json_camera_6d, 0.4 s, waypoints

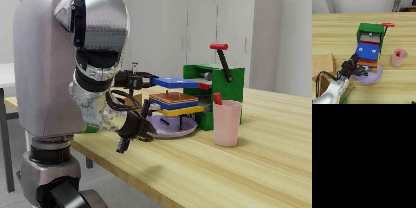R -8 68 668, 51 33 79, -29 93 -21, 8. L -3 -74 962, 95 0 32, 7 -98 -20, 16. Camera 291, 0 -97 -22
{"right": {"position": [-0.008, 0.068, 0.668], "rotation": [0.811, 0.126, -0.571, -0.289, 0.935, -0.205], "gripper": 0.008}, "left": {"position": [-0.003, -0.074, 0.962], "rotation": [-0.310, -0.209, 0.927, 0.069, -0.978, -0.197], "gripper": 0.016}}

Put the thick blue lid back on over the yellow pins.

{"right": {"position": [-0.008, 0.069, 0.668], "rotation": [0.811, 0.126, -0.571, -0.290, 0.935, -0.205], "gripper": 0.008}, "left": {"position": [-0.005, -0.066, 0.963], "rotation": [-0.313, -0.206, 0.927, 0.065, -0.979, -0.195], "gripper": 0.000}}
